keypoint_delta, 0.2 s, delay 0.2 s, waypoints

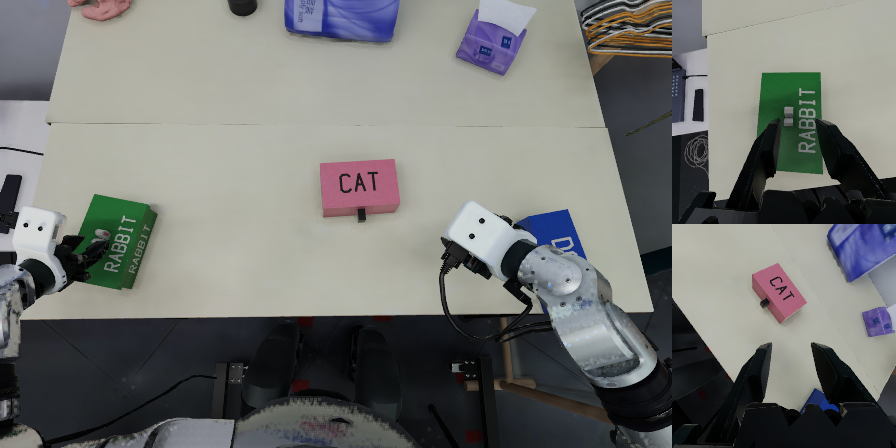R 188 493 135, -32 77 54, 55 -31 77, 43. L -375 588 132, 11 78 61, 98 1 -18, 37. Camera 691, 3 96 27, 100 -3 0

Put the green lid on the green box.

R500500500497501496502498503 L556464510508495502500497506
